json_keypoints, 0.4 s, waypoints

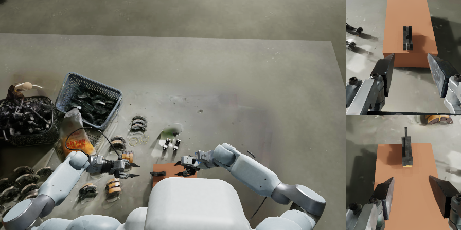R 350 35 138, -5 70 -71, 100 6 0, 46. L 335 220 150, 4 -84 -54, -100 -4 -1, 42. Camera -1 30 1442, 45 2 -89, 3 -100 -1
{"right": {"points": [355.6, -49.3, 223.2, 317.3, 32.9, 137.9, 383.0, 36.9, 137.7]}, "left": {"points": [329.7, 320.7, 214.1, 303.8, 218.2, 149.6, 365.4, 220.9, 149.9]}}

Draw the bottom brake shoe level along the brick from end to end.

{"right": {"points": [352.7, 0.4, 216.6, 314.4, 82.5, 131.4, 380.0, 86.5, 131.1]}, "left": {"points": [327.2, 358.4, 202.2, 302.9, 251.2, 144.8, 365.1, 255.2, 144.7]}}
